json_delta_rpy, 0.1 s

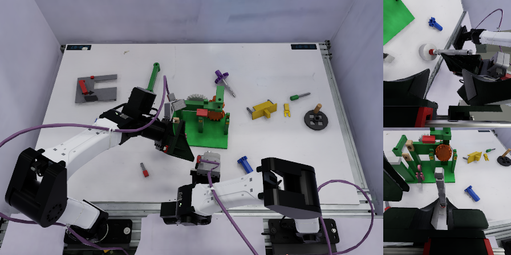R 172 -29 116, 95 -16 -28, -16 -99 2, 13. L 195 38 163, -10 -87 -48, -50 -37 78, 83. Camera -155 3 955, 48 2 -88, 0 -100 -2

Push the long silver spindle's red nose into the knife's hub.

{"right": {"position": {"x": 0.3, "y": 0.2, "z": -1.6}, "grip": 0.00}, "left": {"grip": 1.00}}
